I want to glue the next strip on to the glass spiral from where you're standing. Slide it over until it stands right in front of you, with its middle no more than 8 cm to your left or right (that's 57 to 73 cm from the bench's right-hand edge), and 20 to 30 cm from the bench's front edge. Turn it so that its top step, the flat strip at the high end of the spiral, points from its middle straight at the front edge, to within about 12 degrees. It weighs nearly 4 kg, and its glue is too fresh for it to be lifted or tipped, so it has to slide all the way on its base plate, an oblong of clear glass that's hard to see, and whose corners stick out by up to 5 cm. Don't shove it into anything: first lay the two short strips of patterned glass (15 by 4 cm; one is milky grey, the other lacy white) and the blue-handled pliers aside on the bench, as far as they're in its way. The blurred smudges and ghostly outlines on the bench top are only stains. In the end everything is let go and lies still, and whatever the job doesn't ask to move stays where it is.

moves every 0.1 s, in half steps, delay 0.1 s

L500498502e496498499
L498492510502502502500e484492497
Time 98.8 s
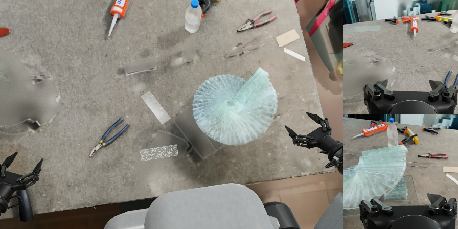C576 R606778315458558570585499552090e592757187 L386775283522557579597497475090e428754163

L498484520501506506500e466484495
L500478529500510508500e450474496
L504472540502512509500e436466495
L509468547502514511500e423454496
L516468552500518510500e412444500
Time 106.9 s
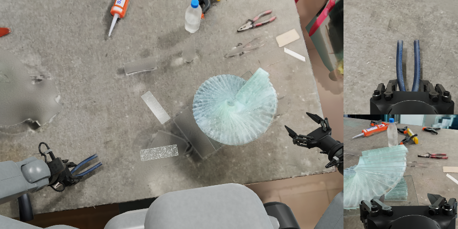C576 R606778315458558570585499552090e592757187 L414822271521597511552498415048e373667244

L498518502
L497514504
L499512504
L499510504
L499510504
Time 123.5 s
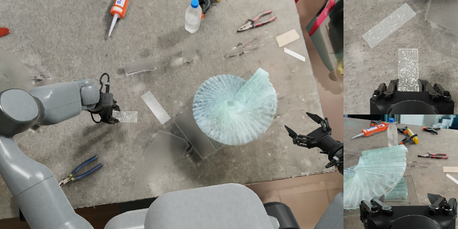C576 R606778315458558570585499552090e592757187 L446821328524597499495500400043e409673288

L454494537500502500490
L449498541500504500490
L448500542
L450502537500504502490
L447502540498506500490
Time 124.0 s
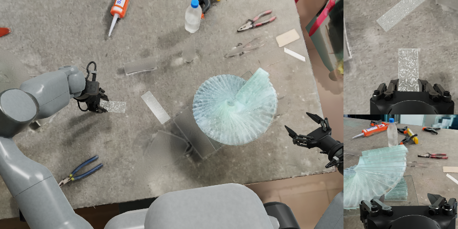C576 R606778315458558570585499552090e592757187 L437820336525597497492499400043e408675288

L449502539
L449502541502502502490
L446502542500506502490
L451500539
L455502538502502502490
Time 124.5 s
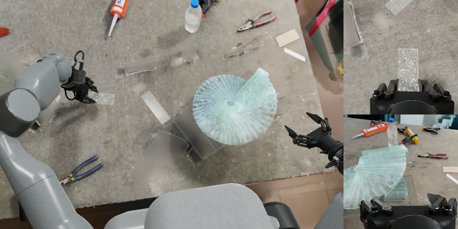C576 R606778315458558570585499552090e592757187 L424821346524597496488499401043e409682289

L462506535502504500490
L465506534
L470504525
L482512517
L490518510500502500490
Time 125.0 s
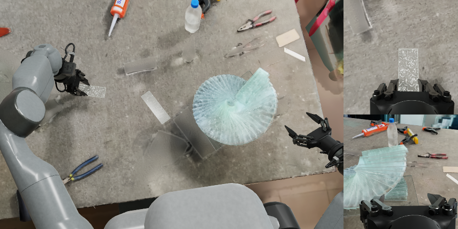C576 R606778315458558570585499552090e592757187 L416822353524597497486500401043e410689290

L497518504
L495514503
L497512504
L498512502
L498510502
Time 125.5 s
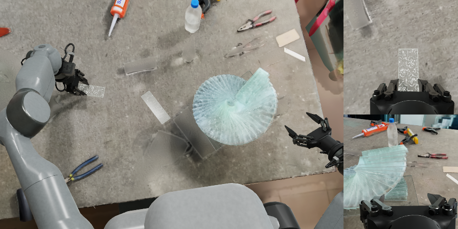C576 R606778315458558570585499552090e592757187 L415826353524597497485500401043e411693291

L498510502
L500510502
L500506500
hold
hold
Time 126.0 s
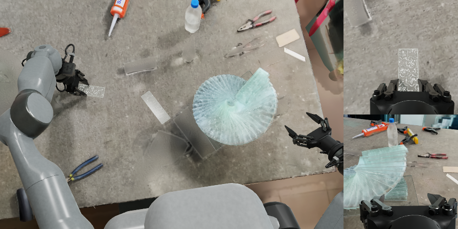C576 R606778315458558570585499552090e592757187 L415828354524597497485500401043e411696291

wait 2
L500500500500500500527
L500500500500500500527
L500500500500500500523
L500500500500500500507
hold
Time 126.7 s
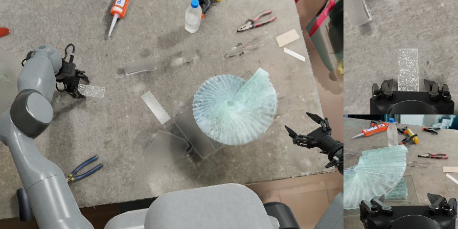C576 R606778315458558570585499552090e592757187 L415827354524597497485500401068e411693291

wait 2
L506468499500504500500
L511436496500510500500
L536446493500516502500
L558478485500520502500
L579500475498524502500
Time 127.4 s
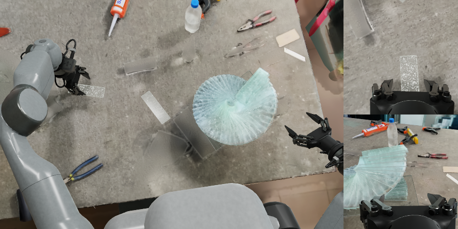C576 R606778315458558570585499552090e592757187 L422819353523597495476500403068e412686292

L551498482500516502500
L548496487500514502500
L555498483500518502500
L575498483500524500500
L550498486500516500500e506494501
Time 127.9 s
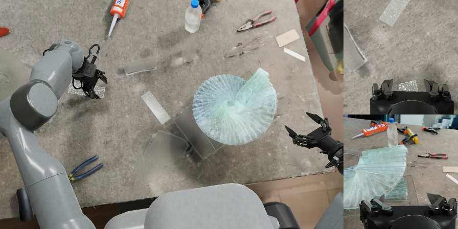C576 R606778315458558570585499552090e592757187 L438819349520597490458500409068e419681295

L549498488500516500500e502498500
L560498486500518500500
L580500480498522500500
L553498489500516500500
L549496490500516500500e505502503
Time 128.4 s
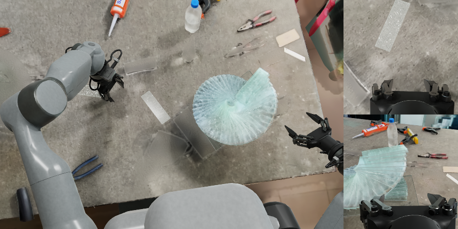C576 R606778315458558570585499552090e592757187 L451819346519597487446499416068e423680296

L558496487500518500500e505506503
L581498482499520496500
L555502483498516498500
L550500486500516500500
L558500485500518500500e509516504
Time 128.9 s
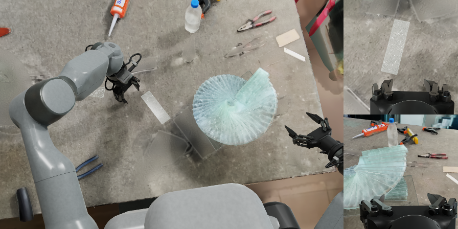C576 R606778315458558570585499552090e592757187 L466818343516598485433499426068e427682298

L569500483498520500500e507522504
L556500485498514498500
L541500490500512498500
L534498493500510500500
L530500492498510500500e496522499
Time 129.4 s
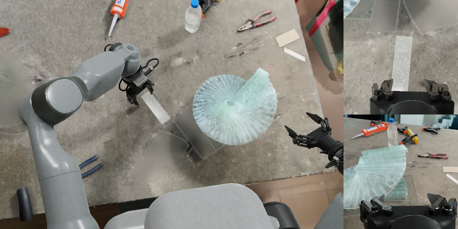C576 R606778315458558570585499552090e592757187 L478817340514597482424499435068e430685299

L526500493498508500500e486528497
L521502496500504498500
L516500499
L513500498500504500500
L513500497e487520495
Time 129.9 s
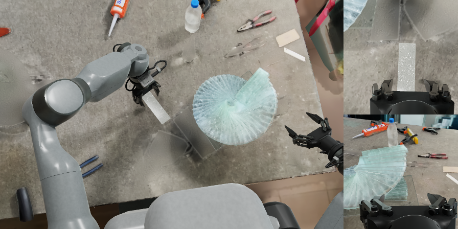C576 R606778315458558570585499552090e592757187 L481817339514597481422499438068e430688299

L511500496500504500500e483524494
L513500497
L511500498500502498500
L507500497
L503502496
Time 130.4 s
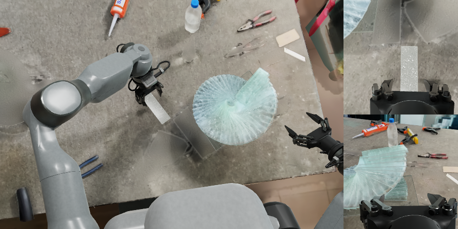C576 R606778315458558570585499552090e592757187 L483817339514597481421500439068e429691298

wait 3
L504518493
L506532489498502500500
L505536487
L499522496
L496518497e495524497
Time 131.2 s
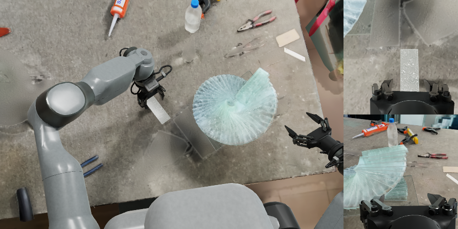C576 R606778315458558570585499552090e592757187 L485823337515597480420500440068e430694298

L500518498e495526497
L503518495
L500512498
L500510500
L500510500
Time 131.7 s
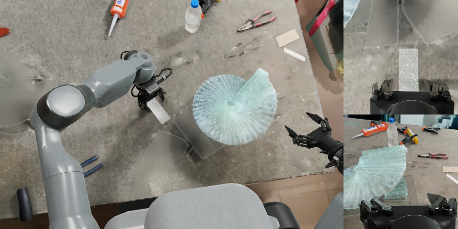C576 R606778315458558570585499552090e592757187 L485826336515597480420500440068e429698298

L500510500
L498510500500500502500
L498510500
L498506500e496514497
L496502499e495510497
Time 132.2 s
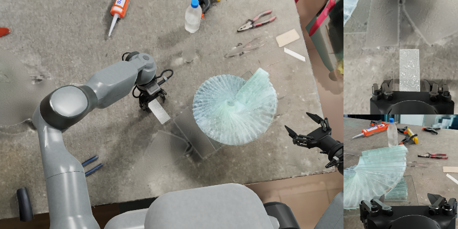C576 R606778315458558570585499552090e592757187 L486828335514597479420499441068e430700298

hold
hold
hold
L498500500500500500460
L498500500500500500460
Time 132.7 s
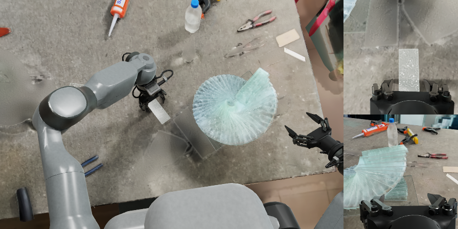C576 R606778315458558570585499552090e592757187 L486828336514597480420499440058e430701298

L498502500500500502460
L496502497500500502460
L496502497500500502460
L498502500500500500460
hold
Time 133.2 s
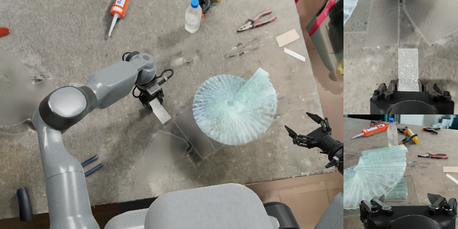C576 R606778315458558570585499552090e592756187 L486828336514597480420499440043e429699298

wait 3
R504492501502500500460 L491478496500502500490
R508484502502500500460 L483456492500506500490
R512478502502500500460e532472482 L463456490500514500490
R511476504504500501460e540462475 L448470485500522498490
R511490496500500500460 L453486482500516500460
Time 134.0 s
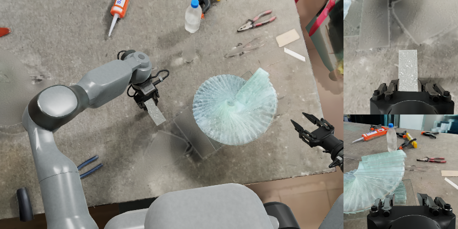C576 R607774316458556572585498552036e595754185 L477822333511597478415498448021e424695297

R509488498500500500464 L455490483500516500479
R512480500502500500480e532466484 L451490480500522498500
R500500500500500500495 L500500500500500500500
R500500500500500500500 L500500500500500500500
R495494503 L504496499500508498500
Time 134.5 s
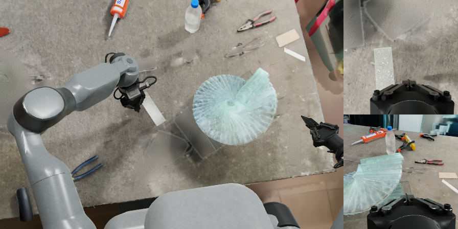C576 R608772317457555572585499552000e600749182 L470823329509597476410497457000e418692295

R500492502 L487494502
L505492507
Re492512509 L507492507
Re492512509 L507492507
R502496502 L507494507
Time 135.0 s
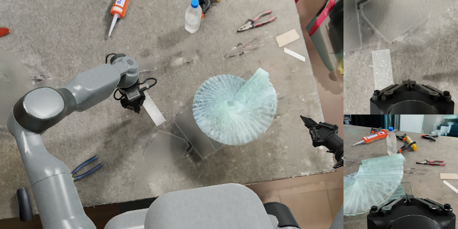C576 R608771317457554572585498552000e599749182 L468823328508597476410497457000e418692295

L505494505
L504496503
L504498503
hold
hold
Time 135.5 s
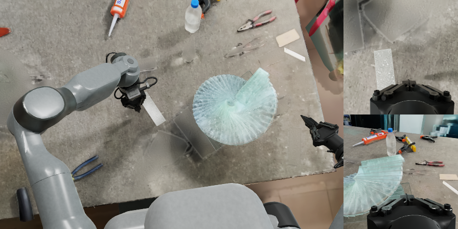C576 R608771317457554572585498552000e599749183 L469822329508597476410497457000e419692295

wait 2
R506488501 L513500507500494498540
R514474503504500503500 L525500515502490498540
R521458506506500501500e537466489 L531500519502490500540
R525454507506500501500e546454485 L532500515500492500540
R527458499502498500500 L531502517500490498528
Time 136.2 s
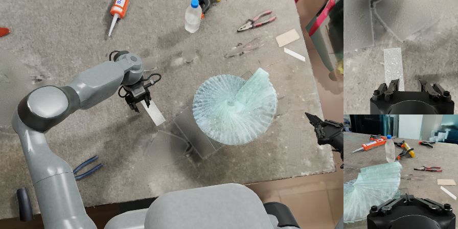C576 R612762318456550574586499552000e603746182 L476821333511597478413499450059e422693296

R526458501502500500500 L527502516500490498516
R520470504e531462490 L516502509
R514474503504500501500e532454484 L513508507502496500500
R515482499 L513514505502494500500
R516484499 L516514501
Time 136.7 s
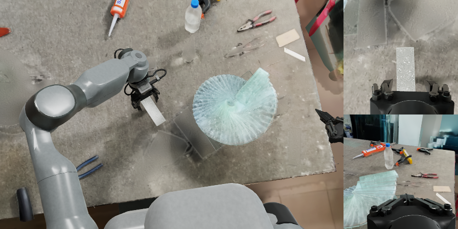C576 R616755318456548576586498551000e610738180 L480823335512597480416499446068e425695297

R510484502502498500500 L512510502
R508486502e521464488 L508512502e500520498
R508488502e524458484 L504514499e498520498
R509498498 L503514495
R506494501 L498512498
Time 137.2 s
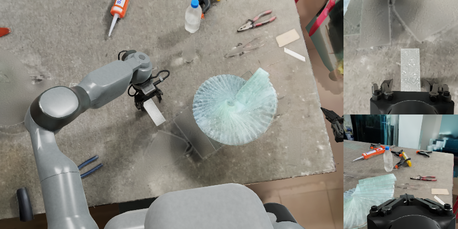C576 R617752318455547576585498552000e614732178 L482825335513597480416500445068e426699297

R506492501502500502500 L500512498
R506490501e512472490 L501512496
R506494501e515466489 L501510496
R504502499 L498508498
L498506500
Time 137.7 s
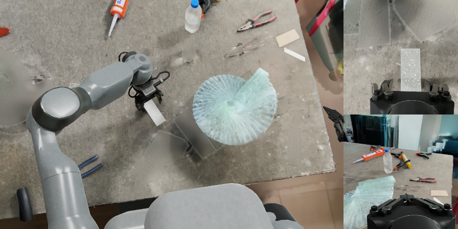C576 R618750318454546576585499552000e615729178 L482827335513597480416500445068e426700297

L498504500
L498504498
L498504498
L498504498
hold
hold
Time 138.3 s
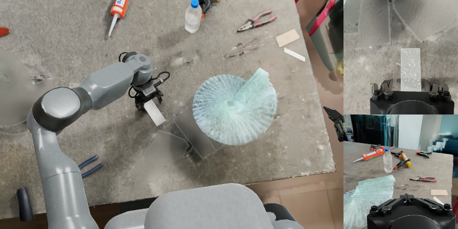C576 R618750319454546576585499552000e616728178 L482827335513597480416500445068e426700297

hold
hold
L498502498498498500477
L496502497498498500477
L495504497498498502484
L495504495
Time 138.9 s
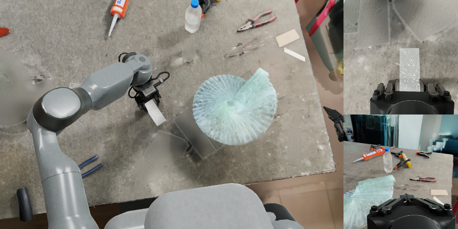C576 R618750319454546576585499552000e616728178 L482828334513597479417499445046e426700297

L484502489500504500500
L471502480500508500500
L455502470498512502500
L448502467498516502500
L438502463500518502500
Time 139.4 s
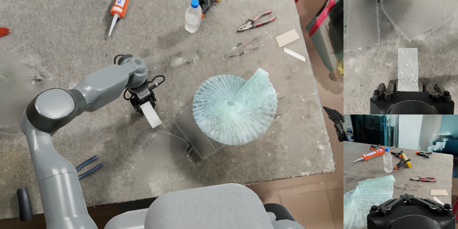C576 R618750319454546576585499552000e616728178 L473828330511597479412500453046e420698295

L432502462500520502500
L428502461498520502500
L428502465498520502500
L427502469498520502500
L427502469498520502500e474472488
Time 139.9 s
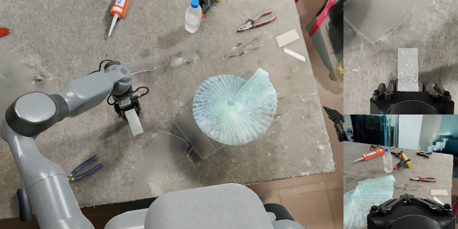C576 R618750319454546576585499552000e616728178 L458828324507597477405500468045e412693291

L426502473500518502500e478472489
L420504473500520502500
L421504478498520502500
L420502480498518502500
L500500500500500500500
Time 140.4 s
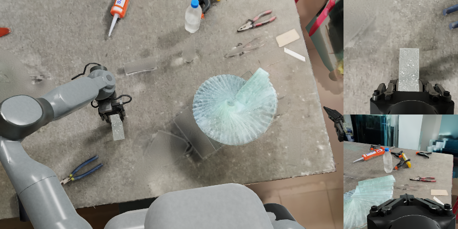C576 R618750319454546576585499552000e616728178 L443828320504597476401500483045e406689288

L500500500500500500500
L515498499501512496500
L487500493
hold
hold
